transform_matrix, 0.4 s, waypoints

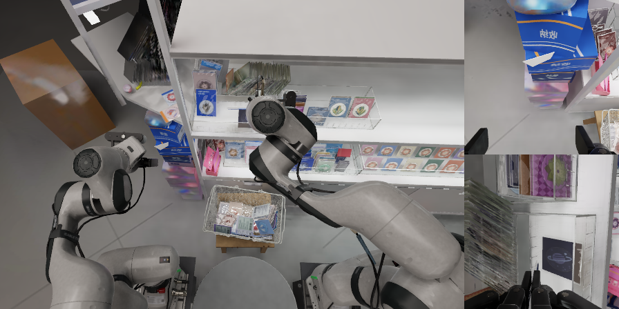R 487 -14 694, 67 0 -74, -74 0 -67, 6. L 350 405 535, 48 1 -88, -1 -100 -1, 89. Camera -84 42 1379, 49 3 -87, 5 -100 -1
right matrix: -0.001 -0.740 0.673 0.487 -1.000 -0.001 -0.003 -0.014 0.003 -0.673 -0.740 0.694; gripper: 0.006
left matrix: 0.875 -0.014 0.484 0.350 -0.019 -1.000 0.005 0.405 0.484 -0.014 -0.875 0.535; gripper: 0.089

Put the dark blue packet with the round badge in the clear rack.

right matrix: 0.000 -0.731 0.682 0.553 -1.000 -0.002 -0.002 -0.002 0.003 -0.682 -0.731 0.678; gripper: 0.000
